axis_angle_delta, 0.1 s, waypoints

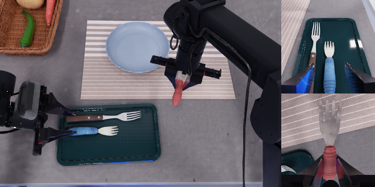R 353 -129 76, -16 5 -99, -29 -96 0, 18. L 255 148 72, 5 -85 -52, -100 -6 1, 46. Camera 0 3 699, 47 -4 -88, -3 -100 3

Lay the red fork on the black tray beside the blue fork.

right position: -2.3 4.3 0.0; rotation: 0.00 0.05 -1.00 10.2; gripper: 0.0
left position: 0.4 -1.1 1.2; rotation: 0.50 -0.17 0.85 2.3; gripper: 4.6
